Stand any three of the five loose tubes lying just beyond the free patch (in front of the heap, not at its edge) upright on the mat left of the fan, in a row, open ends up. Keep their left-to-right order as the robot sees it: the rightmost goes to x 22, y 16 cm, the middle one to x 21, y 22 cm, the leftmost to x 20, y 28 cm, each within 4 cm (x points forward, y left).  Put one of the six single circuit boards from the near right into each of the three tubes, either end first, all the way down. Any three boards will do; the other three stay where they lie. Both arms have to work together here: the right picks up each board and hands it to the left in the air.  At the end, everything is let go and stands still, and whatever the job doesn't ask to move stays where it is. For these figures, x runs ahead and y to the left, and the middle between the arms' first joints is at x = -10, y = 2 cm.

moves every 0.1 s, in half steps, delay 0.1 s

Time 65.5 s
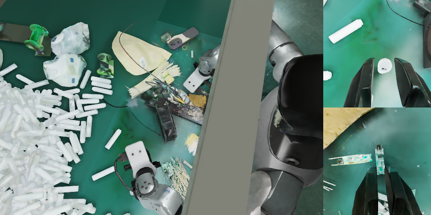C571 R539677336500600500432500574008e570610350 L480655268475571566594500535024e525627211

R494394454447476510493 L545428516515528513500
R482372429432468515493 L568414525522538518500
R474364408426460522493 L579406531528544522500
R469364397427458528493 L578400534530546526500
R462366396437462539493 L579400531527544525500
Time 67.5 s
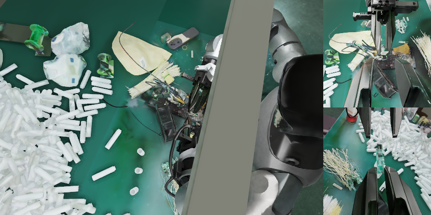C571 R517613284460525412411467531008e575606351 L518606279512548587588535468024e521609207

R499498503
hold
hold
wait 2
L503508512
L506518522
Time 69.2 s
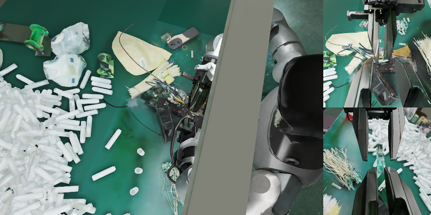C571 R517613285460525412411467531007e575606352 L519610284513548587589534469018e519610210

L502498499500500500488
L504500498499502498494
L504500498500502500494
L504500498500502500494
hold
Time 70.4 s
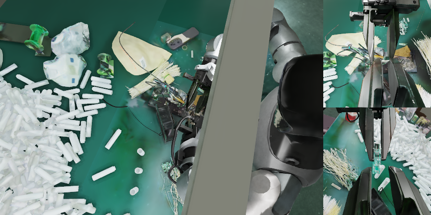C571 R517612285459525412411466532018e575606352 L519610284513548587588534468007e519610209

hold
L496500502
R504504513 L481506478495494498493
R508508527 L467512454492490497493
R512518554509500491500 L438528426488482494493
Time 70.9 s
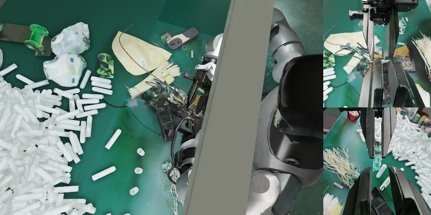C571 R518613286460525412411468531018e576605352 L519611282514550586589531467007e520611208

R519526568518498482500 L417536415490476498493
R525548599534500464500 L403548413490470498493
R533566615540500450500 L400552415489466496493
R534586626549506441500 L399560418489458490493
R536600627553512439500 L400568417486452485493
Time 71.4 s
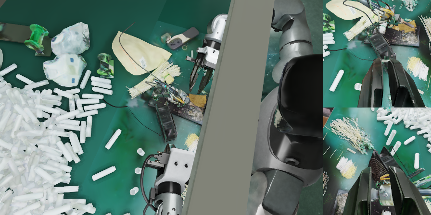C571 R522623305468552420405483527018e583598352 L503623265504556583597519483007e531617201

R539612628558520441500 L403574418483442479493
R542616629562526444500e492506502 L405580417479434475493
R545616627564530449500 L422576429479434475493
R544614625565534456500 L438570441478440477493
R551612624565538464500 L465548464486462489493
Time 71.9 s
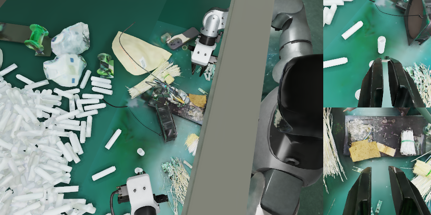C571 R530647331487588455409507540018e582598352 L484639249482567572597501524007e533618201

R551612622566538471500 L484534481491482495493
R548598601556532478500 L494522492496494502493
R539586581546526480500 L495516494
R526552550530516488500 L496508495
R515524526516508492500 L494502496
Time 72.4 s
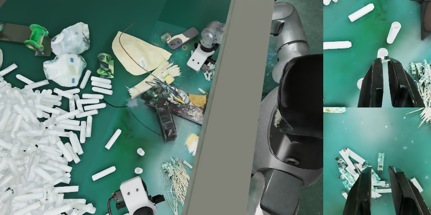C571 R539668352498600495422502563018e580603352 L481646246477571567594498535007e533620201

R510504511507502497500 L496498495
R506502504 L496498495
L496496495
R504502503 L494496496
R504502503 L496496495
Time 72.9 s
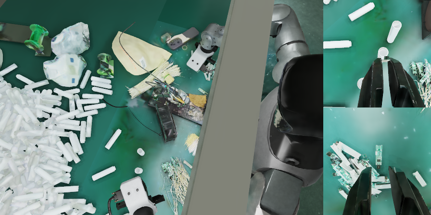C571 R540669354500600499424500565018e580604352 L481646246477571566594498535007e533620201

L496498497
hold
hold
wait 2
L498506519
L495512536
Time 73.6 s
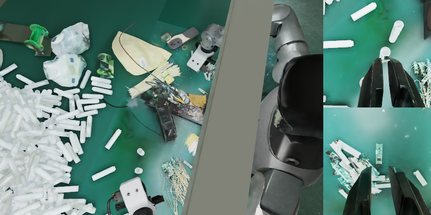C571 R540669355500600500424500565018e580604352 L480646246475571566593500536007e533620201

L498520538
L500526529
L502522514
L502518508
L501516502
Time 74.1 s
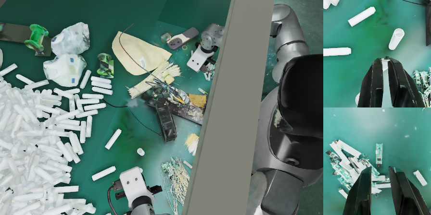C571 R540670355500600500424500565018e580604352 L479649251475571566594501535007e530622204

L504516503
R501516506 L503518501
R501532511 L503520501
R500536509 L503520501
R497532504 L503522501
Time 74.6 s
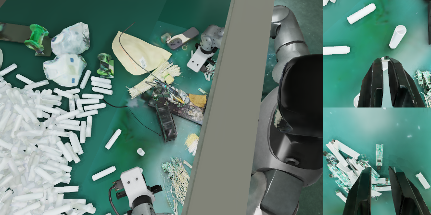C571 R541673355501600500424501565018e579606352 L479651251475571565593501535007e531624204

R498526501 L503522501
R497526499 L503524501
R499516498 L503516501
R498508496 L503510501
R500506496 L503506501
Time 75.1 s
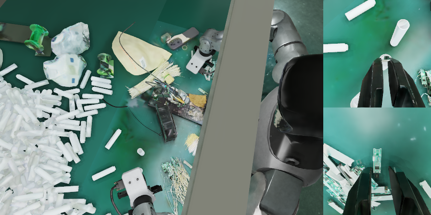C571 R540677356500600500424500565018e579609351 L479655251475571566593501536007e532625204

R500506496 L503506501
R500506496 L504506503
R500506496 L504506503
R500506496 L503504501
R500506496
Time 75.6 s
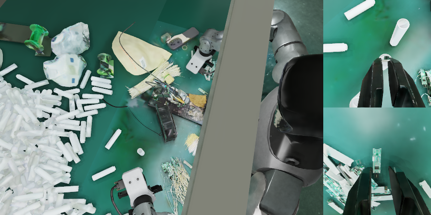C571 R540677356500600500424500565018e579609351 L480655251475571566594500535007e532625204

R500506496
R500506496
R500506496
R500506496
R500506496
R500504496498500501481 L500500500500500500518
R500500496498500501481 L500500500500500500518
R503500492497500499493 L500500500500500500514
R503500492496500497493
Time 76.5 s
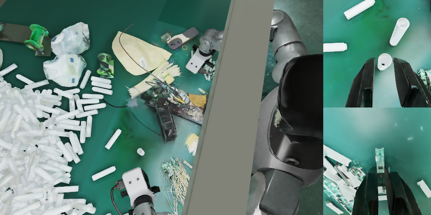C571 R540677357499600501424499565007e579609351 L480655251475571566594500535023e532625204

R505502496497500499493
R503502496
R502502495
R503502496
R503502496
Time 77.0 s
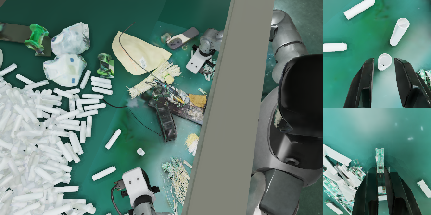C571 R540677357499600501424499564007e579608351 L480655251475571566593500535024e532625204

R503502496
R503500496
R503500496
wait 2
R496472482494498501493 L506480508500510500500
R490444469487494506493 L515460517503520501500
R472408442480490514493 L532434534508534503500
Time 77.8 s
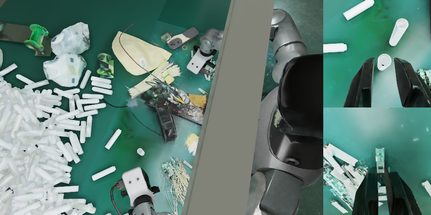C571 R541675355501600497424502564007e579607351 L480654251477572566594500533024e532625204

R455388420475486521493 L548422550514542507500
R453384396468482526493 L557414559520544510500
R455384391467480529493 L562414559524544513500
R457386387463478533493 L566414555526540517500
R456384384458478538493 L569414551527536518500
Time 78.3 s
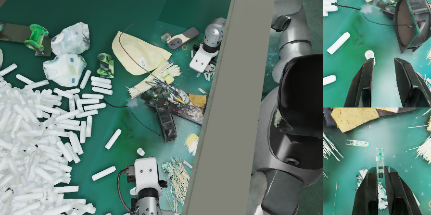C571 R534654336489596475417505555007e582598352 L490639261493563577600504506024e530621203

R459386382454476542493 L572414548525532519500
R458384380452476547493e503512501 L573416545524530517500
R458386380448474554493e497532504 L573414541520528519500
R455384382447476561493 L572414539518526518500
R453384383443476567493 L572418534511524519500
